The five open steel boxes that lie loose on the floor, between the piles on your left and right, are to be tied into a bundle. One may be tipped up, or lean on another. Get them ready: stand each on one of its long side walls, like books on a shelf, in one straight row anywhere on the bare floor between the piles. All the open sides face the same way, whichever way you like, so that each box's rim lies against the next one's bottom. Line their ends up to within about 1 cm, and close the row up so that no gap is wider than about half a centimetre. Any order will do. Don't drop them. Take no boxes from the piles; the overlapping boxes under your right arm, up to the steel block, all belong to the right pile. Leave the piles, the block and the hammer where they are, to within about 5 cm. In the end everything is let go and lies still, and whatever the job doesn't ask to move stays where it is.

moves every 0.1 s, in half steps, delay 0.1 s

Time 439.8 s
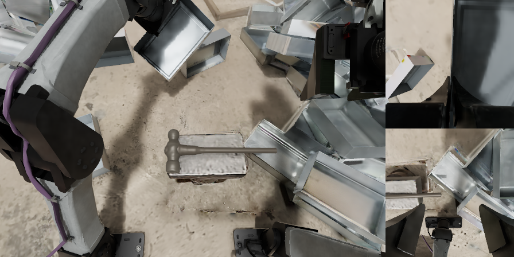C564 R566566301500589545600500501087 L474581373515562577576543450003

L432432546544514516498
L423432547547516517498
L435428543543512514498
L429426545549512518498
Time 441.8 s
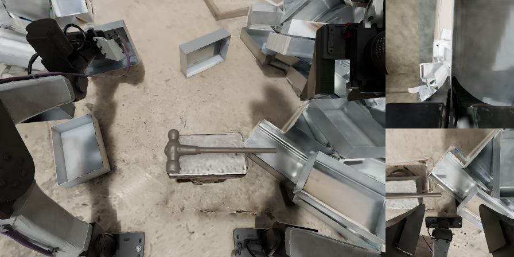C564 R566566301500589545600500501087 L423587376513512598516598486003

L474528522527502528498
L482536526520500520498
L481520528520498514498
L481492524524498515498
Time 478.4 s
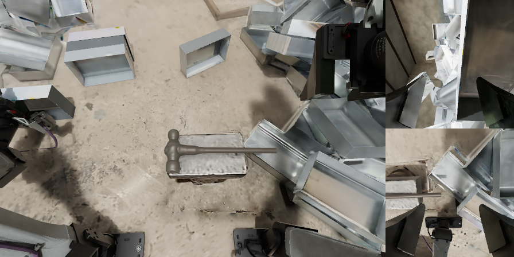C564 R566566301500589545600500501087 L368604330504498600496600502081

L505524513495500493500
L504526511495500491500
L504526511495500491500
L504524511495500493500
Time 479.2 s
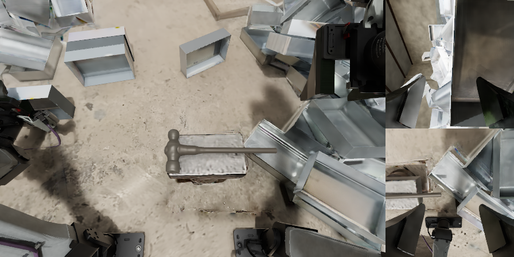C564 R566566301500589545600500501087 L368607332504500600499600500081

hold
hold
L500498500500500500460
L500498500500500500460
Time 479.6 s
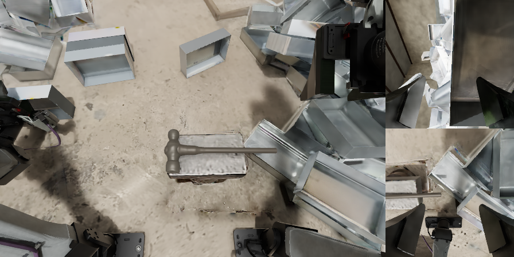C564 R566566301500589545600500501087 L368608332504500600499600500081

L500500500500500500460
L500498500500500500460
L500498500500500500464
L500498500500500500485
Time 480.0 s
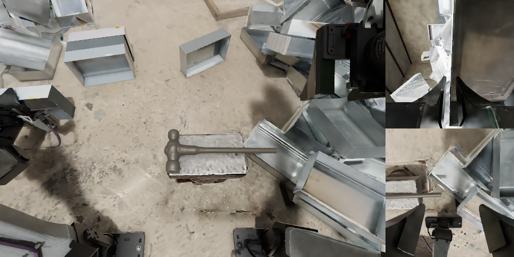C564 R566566301500589545600500501087 L368608332504500600500600500009

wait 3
L502488495
L504482488499502498498
L504464475
L504446464499504496498
L503422456500502500498
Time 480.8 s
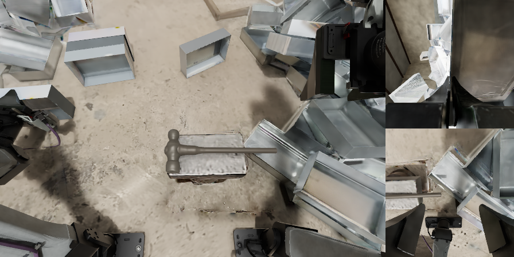C564 R566566301500589545600500501087 L368608331504502600501600498003

L501402449506500506498
L503408461509502514498
L508424476512504517498
L514444486510506516498
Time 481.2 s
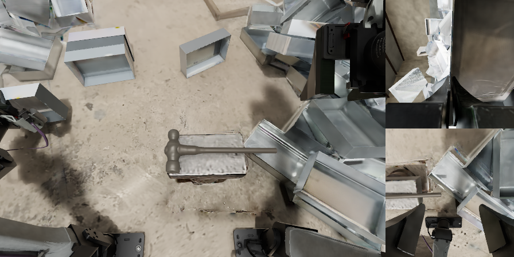C564 R566566301500589545600500501087 L366601326501504600505600496003

L515454488509506514498
L515452488510506516498
L515448488512506517498
L511446490512506517498
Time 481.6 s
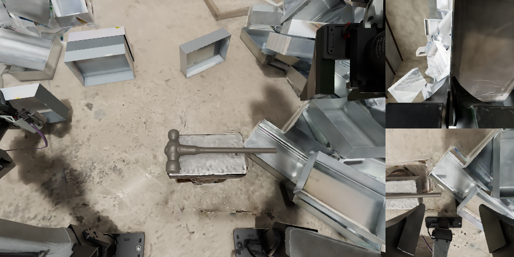C564 R566566301500589545600500501087 L367602326502505600507600495003

L506450494512504517498
L501460496509502514498
L499478498505500509498
L498492501
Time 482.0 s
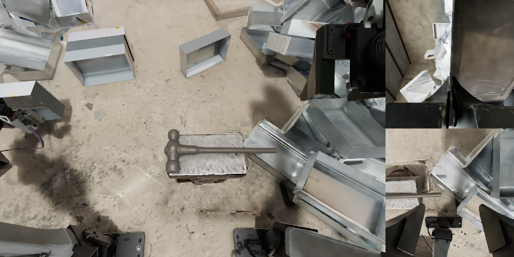C564 R566566301500589545600500501087 L368596325504501600501600499003

hold
hold
L498502501
L498504501
L498502501
L498502501
L498502501
L498502501
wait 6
L502502506499496498498
L504500511497490497498
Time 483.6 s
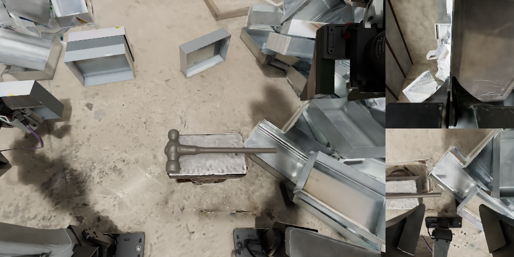C564 R566566301500589545600500501087 L369595325505500600499600500003

L517492524497486497498
L535486536496484495498
L555482546496484495498
L561482546496484495498
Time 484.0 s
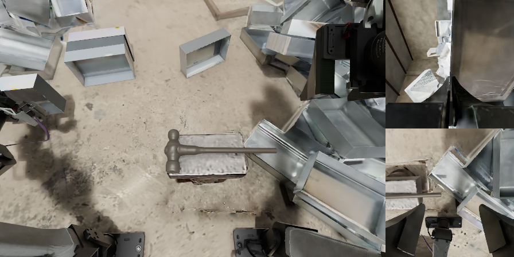C564 R566566301500589545600500501087 L370593328500500600499600500003

L549488535496484495498
L548492527497484497498
L552492519497482497498
L559492517497484497498
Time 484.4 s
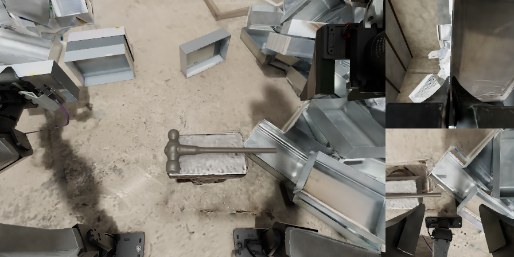C564 R566566301500589545600500501087 L383588336495501600500600499003

L568486518498488501498
L567482516501488502498
L564486513501488502498
L565490521503490501498
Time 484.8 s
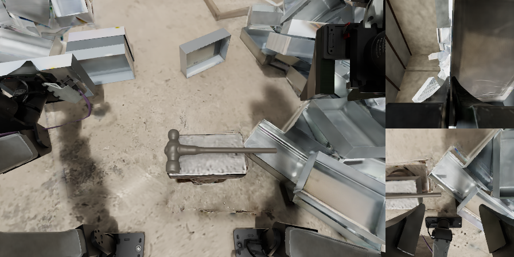C564 R566566301500589545600500501087 L396586339493502600500600498003

L565490527504490501498
L562490529506492500498
L560494536507492502498
L556498542509494501498
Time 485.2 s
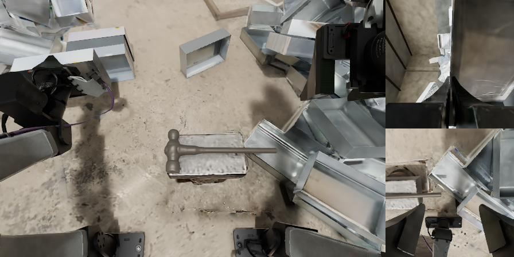C564 R566566301500589545600500501087 L410586344492502600500600498003

L552502549511494500498
L543516559511498500498
L534516564513500502498
L516516562517500500498
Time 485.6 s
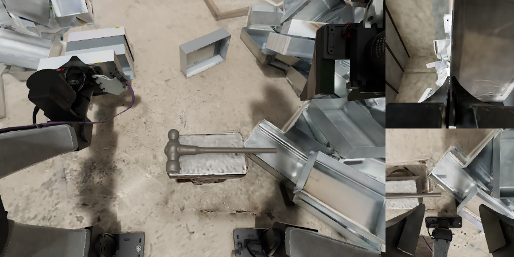C564 R566566301500589545600500501087 L420592350493505600500600495003

L503516556518500502498
L496514548520500501498
L493512541518500502498
L495506534518500502498
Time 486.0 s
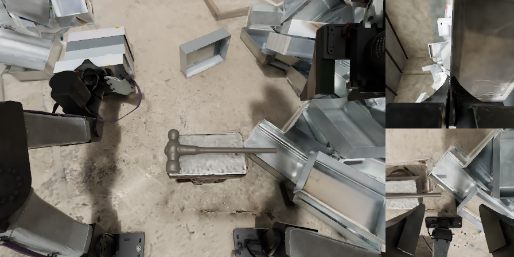C564 R566566301500589545600500501087 L421600356494506600500600494003

L496502529518500502498
L497490522520500501498
L499492520518500502498
L497492516517500500498
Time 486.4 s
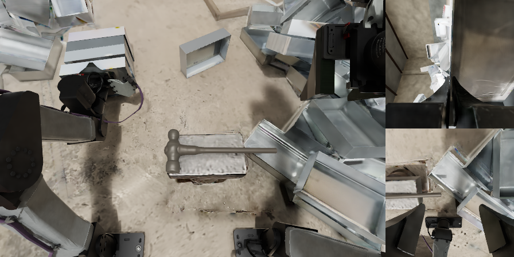C564 R566566301500589545600500501087 L421606359494506600500600494003

L499494515515500501498
L499496515513500502498
L499498515513500500498
L498500513513500500498
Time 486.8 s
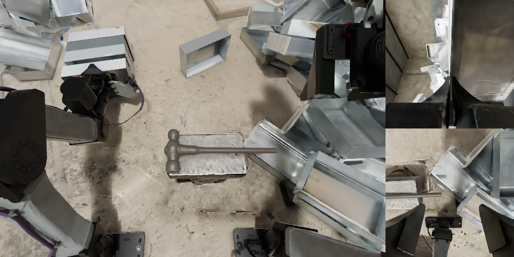C564 R566566301500589545600500501087 L421607359494505600500600495003

L498504513511500500498
L498506513509500501498
L498504513508500499498
L498504513506500500498
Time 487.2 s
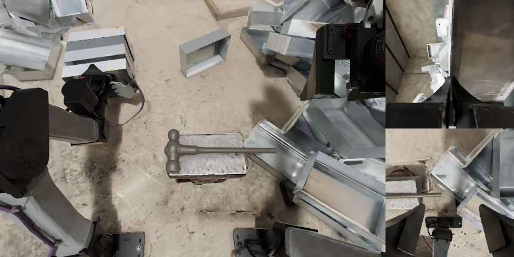C564 R566566301500589545600500501087 L421608359494503600500600497003

L498504513506500500498
L498504513506500500498
L498504513506500500498
L499504509
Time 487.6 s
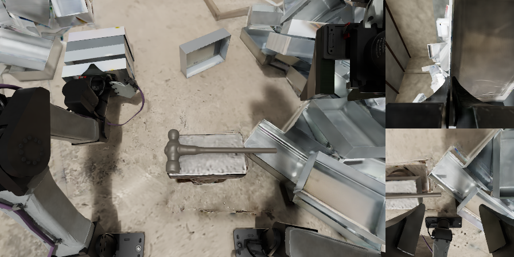C564 R566566301500589545600500501087 L420608360494502600500600498003

L499504504
hold
hold
hold
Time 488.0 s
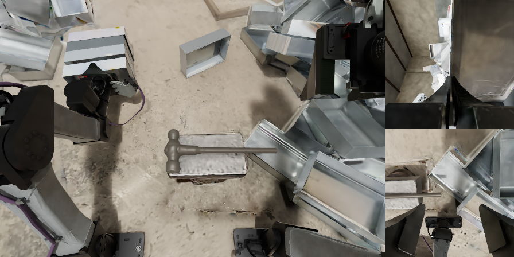C564 R566566301500589545600500501087 L420608361493500600499600500003

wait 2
L500504506
L498506513
L498506511
L500508511
